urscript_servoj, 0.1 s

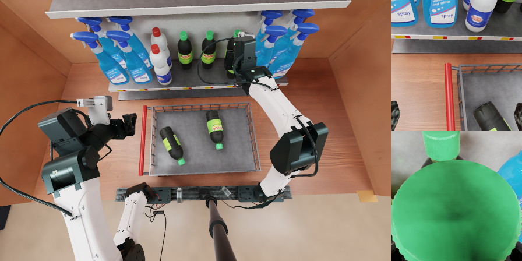R joints 16 113 98 -18 21 12, 563 -153 255, 85 -12 -52, -14 -99 0, 64. L joints 20 54 66 -55 22 11, 271 283 311, 76 -12 -63, -7 -99 11, 93. Camera 64 27 792, 30 1 -95, -2 -100 -1
servoj([0.2839, 1.9665, 1.7039, -0.3162, 0.3591, 0.2177]) # right
rq_move(80) # right
servoj([0.3415, 0.9491, 1.1518, -0.9519, 0.3786, 0.1996]) # left
rq_move(2) # left

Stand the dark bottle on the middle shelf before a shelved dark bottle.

servoj([0.2850, 1.9716, 1.6984, -0.3219, 0.3669, 0.2119]) # right
rq_move(191) # right
servoj([0.3856, 0.9392, 1.1199, -0.9159, 0.4205, 0.2923]) # left
rq_move(1) # left
